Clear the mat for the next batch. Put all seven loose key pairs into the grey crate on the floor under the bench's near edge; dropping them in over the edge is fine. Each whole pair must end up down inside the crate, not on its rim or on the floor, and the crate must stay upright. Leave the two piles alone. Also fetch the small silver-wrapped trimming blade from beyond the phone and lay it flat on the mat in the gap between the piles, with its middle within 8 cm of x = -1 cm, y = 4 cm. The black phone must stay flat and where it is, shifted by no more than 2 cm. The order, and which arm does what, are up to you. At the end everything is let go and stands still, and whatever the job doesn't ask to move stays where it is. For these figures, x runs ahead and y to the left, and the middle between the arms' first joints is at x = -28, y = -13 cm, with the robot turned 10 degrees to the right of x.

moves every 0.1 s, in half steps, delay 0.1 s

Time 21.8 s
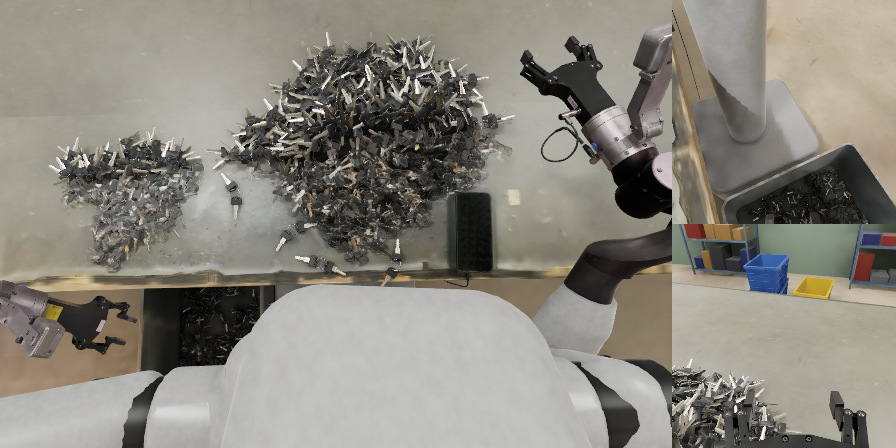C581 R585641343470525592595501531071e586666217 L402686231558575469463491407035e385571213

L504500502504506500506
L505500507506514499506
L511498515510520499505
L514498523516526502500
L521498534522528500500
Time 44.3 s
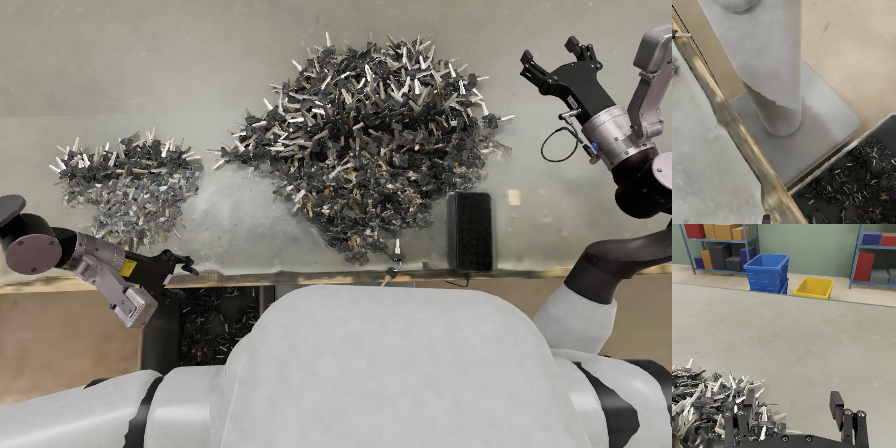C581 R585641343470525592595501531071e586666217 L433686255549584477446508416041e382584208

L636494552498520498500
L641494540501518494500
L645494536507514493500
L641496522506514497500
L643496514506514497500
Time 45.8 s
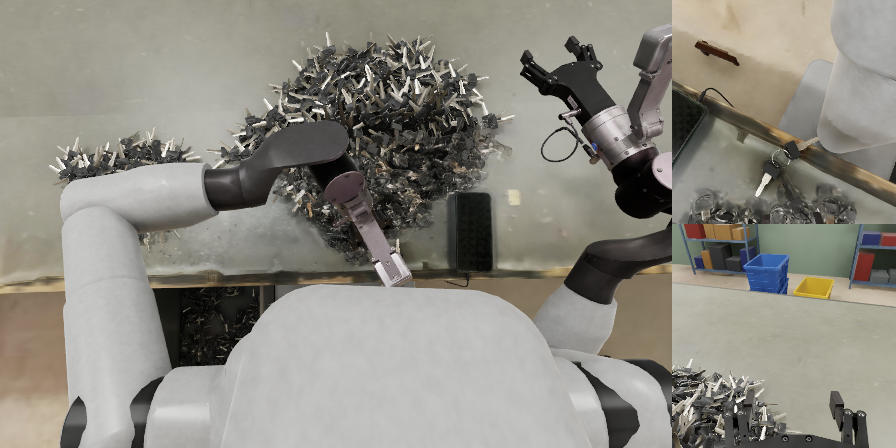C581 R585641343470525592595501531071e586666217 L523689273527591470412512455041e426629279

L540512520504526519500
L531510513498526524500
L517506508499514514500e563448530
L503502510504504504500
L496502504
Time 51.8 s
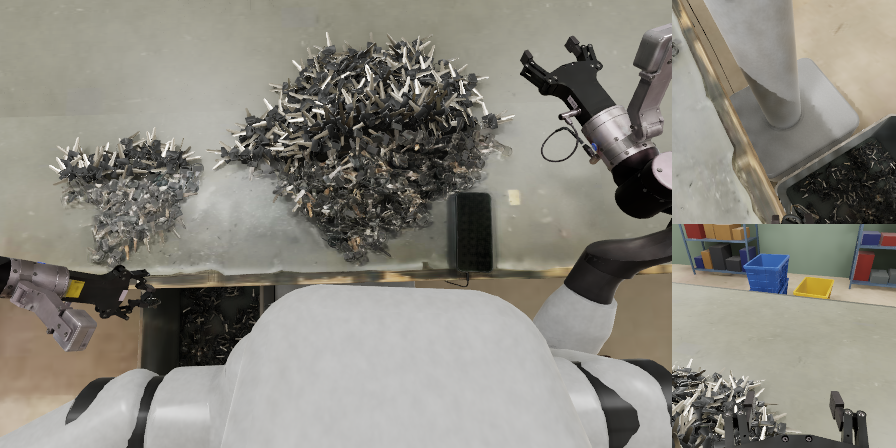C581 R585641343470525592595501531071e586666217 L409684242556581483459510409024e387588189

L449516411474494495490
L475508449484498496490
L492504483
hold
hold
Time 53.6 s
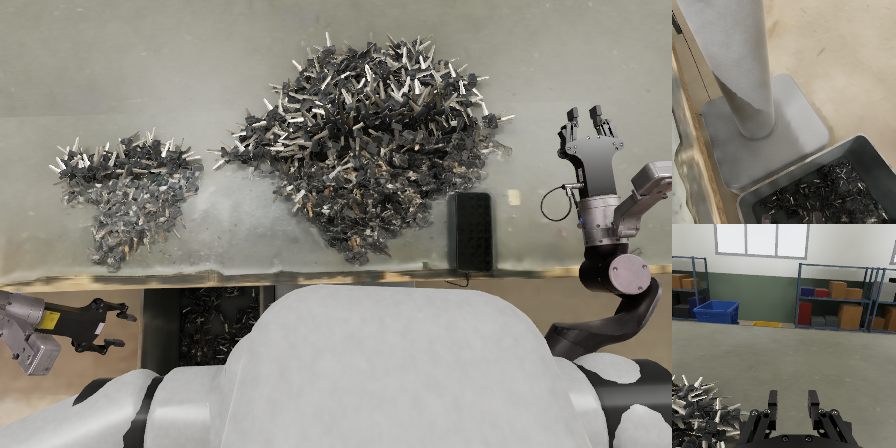C581 R606652315496500600600495504029e567657183 L402686231558578476461500408042e386580195

R583562394477518508500e518432415 Le498484516
R576566397471516509500 Le498484516
R578566399469518511500
R574560403469522513500e507436446
R570560406466526515500e513432449
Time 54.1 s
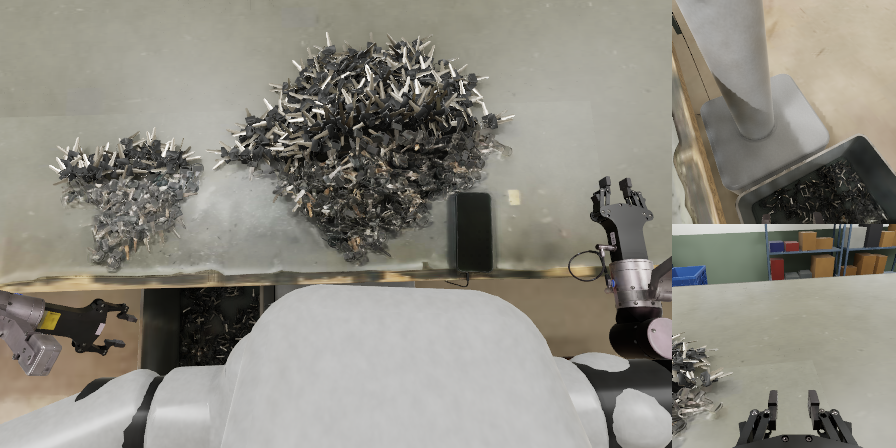C581 R627667290512523597599506486029e567644167 L402686231558578476461500408042e386578196

R561560414467526513500
R556554421471528513500
R551552431472532515500e504466480
R548550438474534516500e512470483
R533548449474530516500 Le499490510
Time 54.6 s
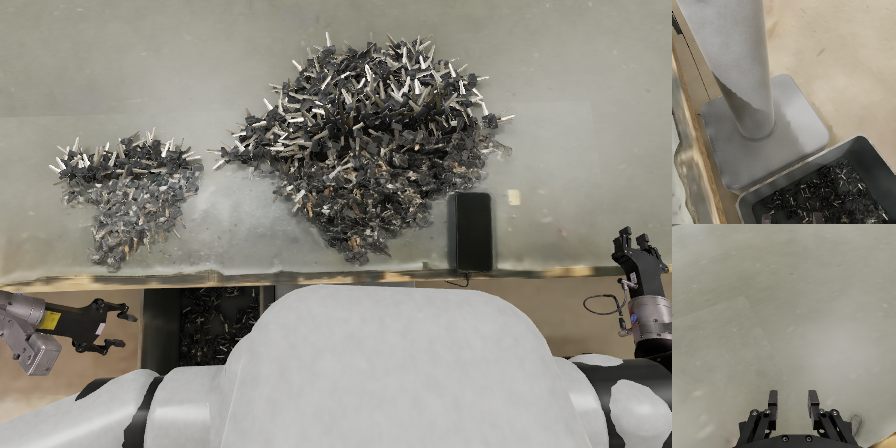C581 R642683270532551580589512457029e568635161 L402686231558578476461500408042e386578197

R528544457476532516500 Le499490510
R525534470481534512500
R520530480483534510500e507520513
R511520491483534506500e508526517
R503516494482534502500
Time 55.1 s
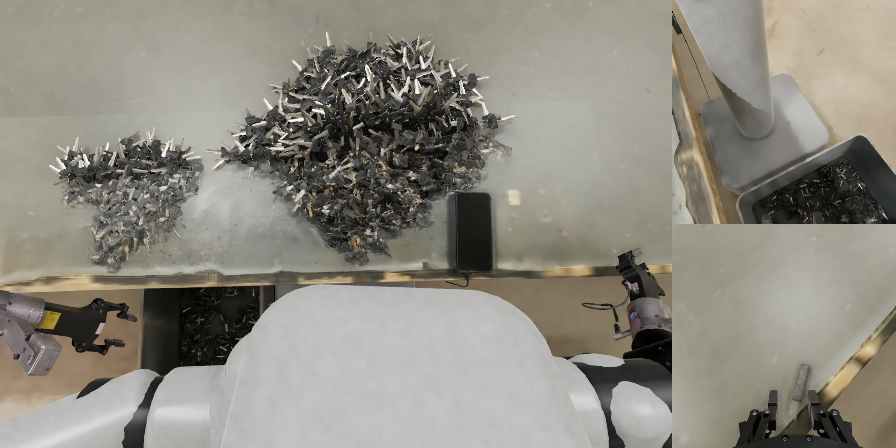C581 R649693260548570554569508428029e568639163 L402686231558578476461500408042e386577198

R497504506486534497500
R495498512489532493500e494550544
R492494515494516495500e506522521
R493496513
hold
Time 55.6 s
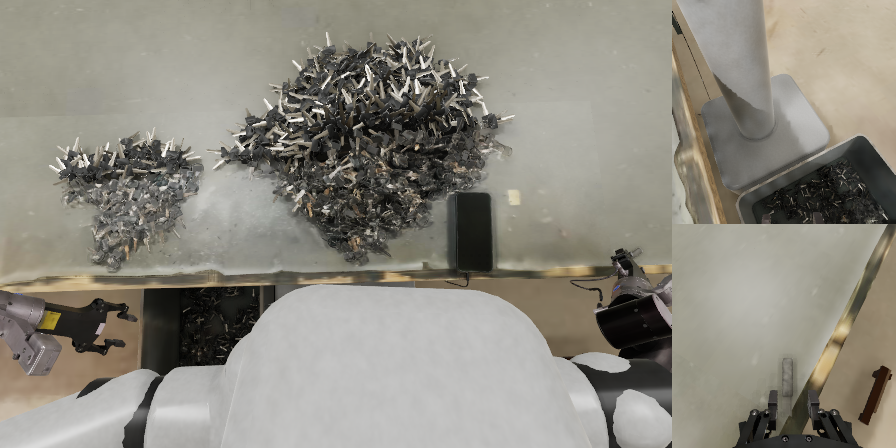C581 R649694261559572536553499415029e567647170 L402686231558578476461500408042e386577198

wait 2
R504500504502502500500
R507502507
R511504509500504500500e532496499
R513506509e538494498
R508506505
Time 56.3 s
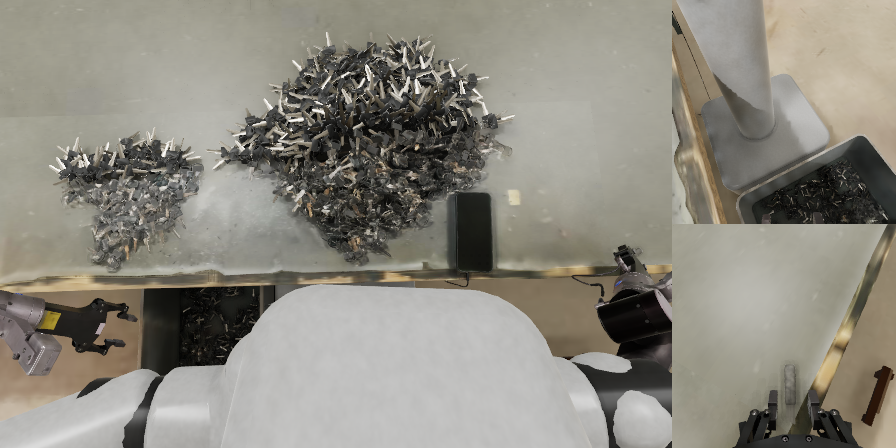C581 R650694263560572536551500414029e570648171 L402686231558578476461500408042e386577198

R508506503500502500500
R510506505
R509506507500502500500e530492497
R509506507e537488496
R510508505
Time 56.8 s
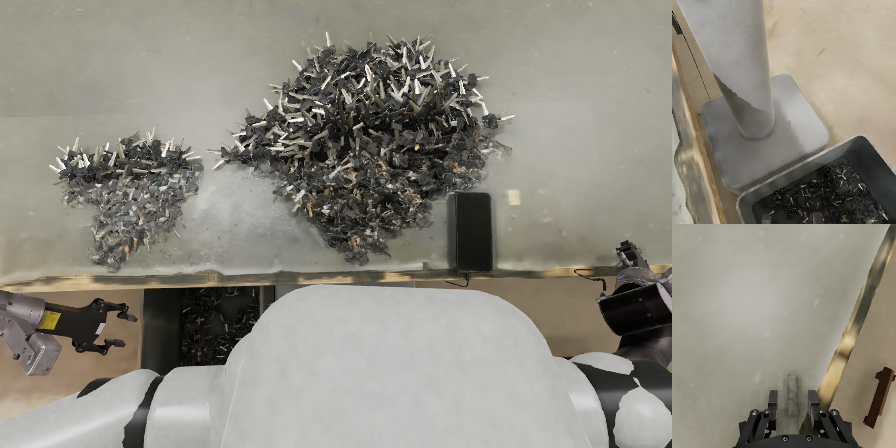C581 R653695265561571535550500413029e575647171 L402686231558578476461500408042e386577198

R508508503
R506508503
R506508503e518494498
R504508502e519490496
R502508498
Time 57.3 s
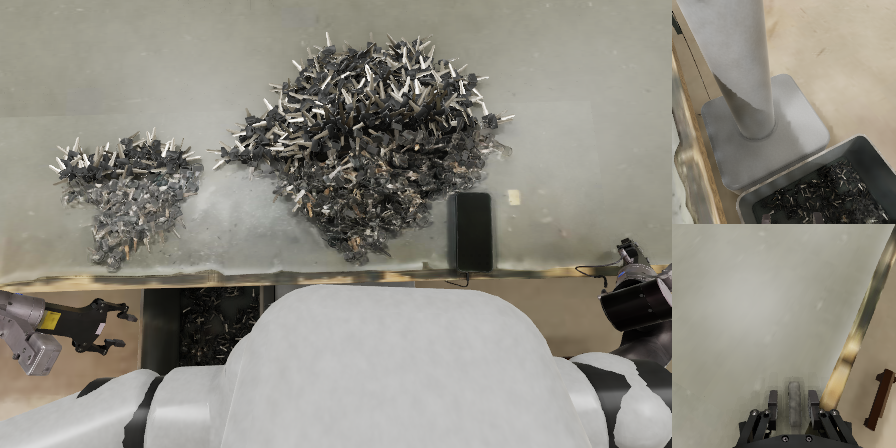C581 R654696266561571535550500413029e579646171 L402686231558578476461500408042e386577198

R500510496
R500510496
R500508498
R500508498
R500508498e513492495
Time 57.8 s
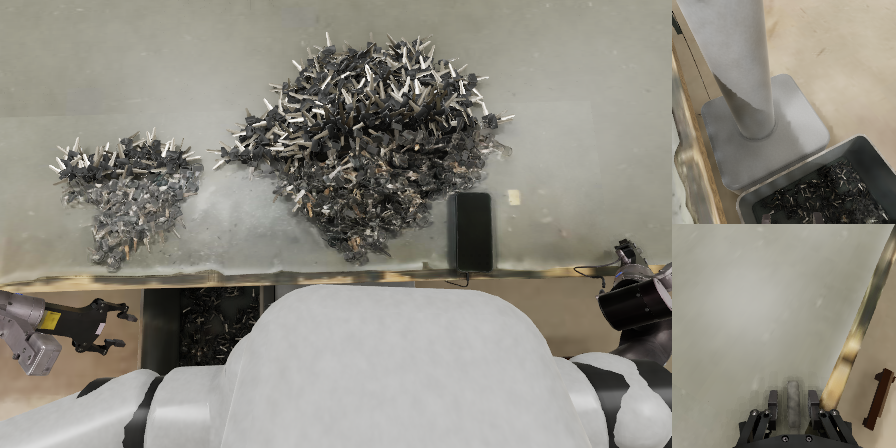C581 R654698265561572535550500413029e580645171 L402686231558578476461500408042e386577198

R500510500e515490495
R500510496
R500500500
R500500500500500500500
hold
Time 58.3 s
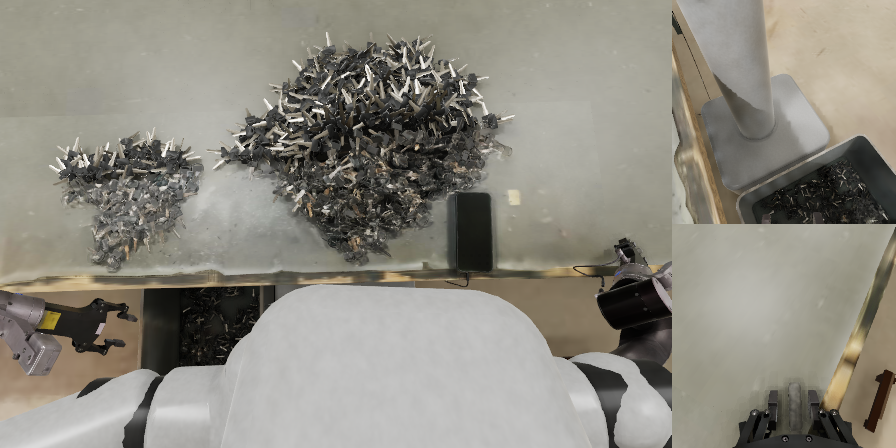C581 R654698266561571535550500413029e582645170 L402686231558578476461500408042e386577198

hold
hold
hold
R500504498500500500494
R500506498500500500494
R500506500500500500488
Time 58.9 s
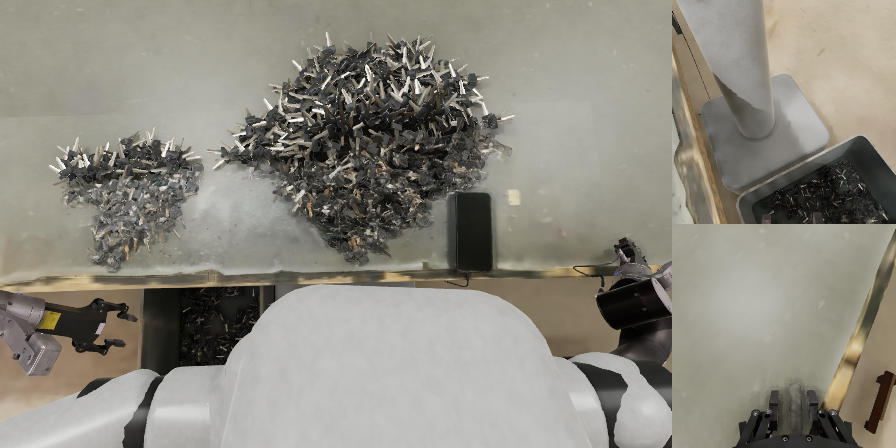C581 R654698266561571535550500413024e582645170 L402686231558578476461500408042e386577198

R498508500500500500491
R496508500500500502489
R496508500500500502493
R496508500500500502487
R496506500500500502490
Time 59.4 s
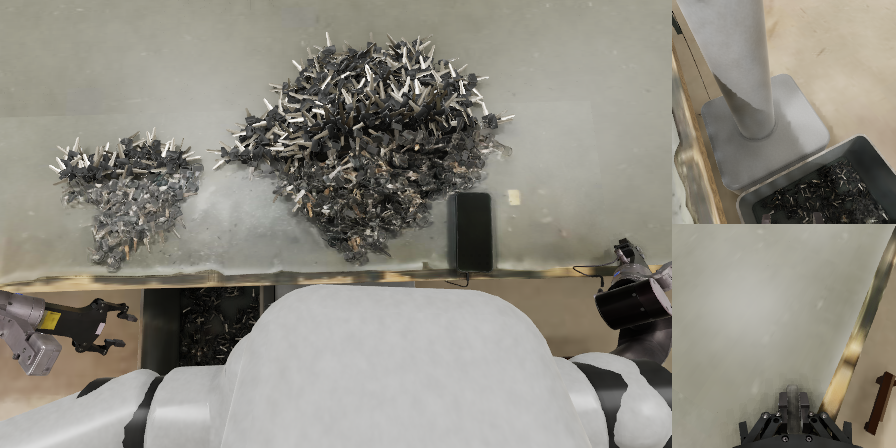C581 R655699266562570535550500413010e582644170 L402686231558578476461500408042e386577198

R496506500500500502491e508494499
R496506500500500502491e508494499
R496508500498498502491
R498506500
R498506498
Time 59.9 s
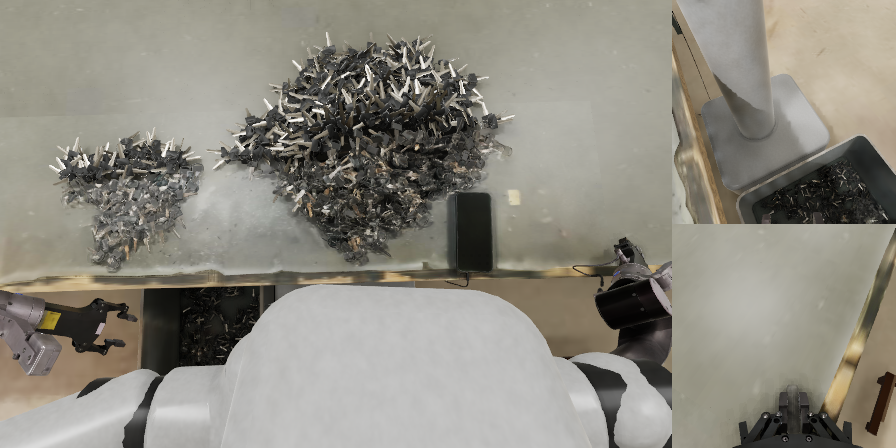C581 R655699266562570536550500413010e583642169 L402686231558578476461500408042e386577198

R498506498
R498506498
R498506498
R494490499502480496491
R492476501507458491491
R486462495509452487491
R478454496509452487491
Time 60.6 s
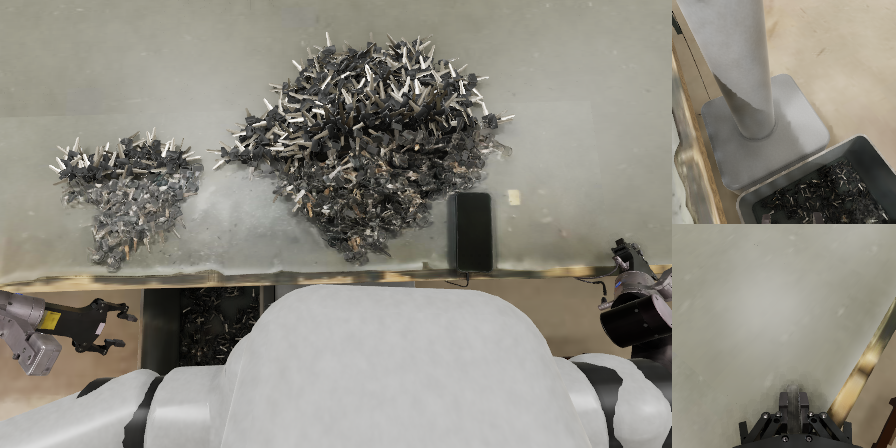C581 R652696268555566551566502425010e584635164 L402686231558578476461500408042e386577198

R460456500509454489491
R447458505511454489491
R429466511511452491491e474456477
R416474512511452493491e469474485
R402478516515454495491
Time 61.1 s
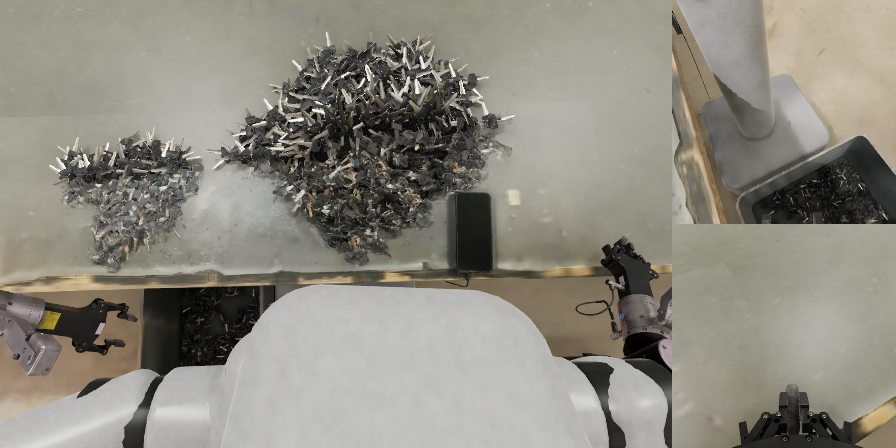C581 R635685271528554579594501466010e582617155 L402686231558578476461500408042e386577198

R392486519513452495491
R381492520510450497491
R379494520510450499491e490510501
R380496516510450501491e488522503
R386490519512454501491
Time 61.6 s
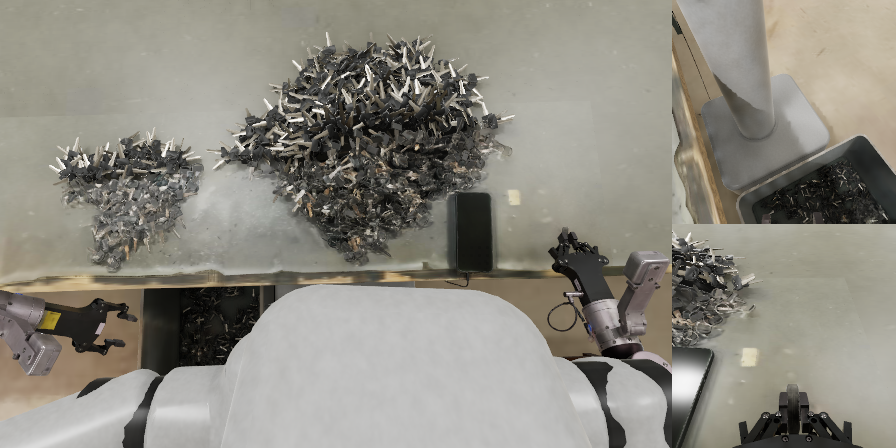C581 R605683275490545589599501511010e581615154 L402686231558578476461500408042e386577198

R388492513508452501491
R391492509506450503491
R395492508506450503491e523530516
R397494506506450503491e522540520
R401490506506452503491
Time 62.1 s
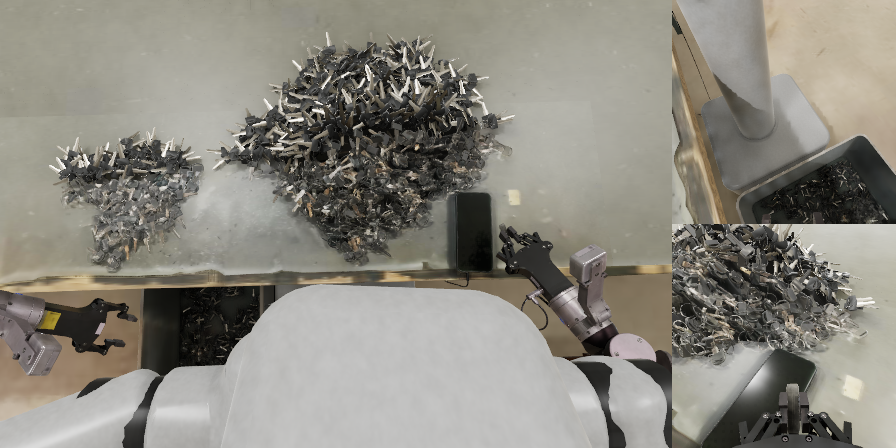C581 R579683276455541579587501549010e587619157 L402686231558578476461500408042e386577198

R399492502504450500491
R392490497502448500491
R384488495502446500491
R374488492502446500491e557542556
R366488489500446500491e553552570
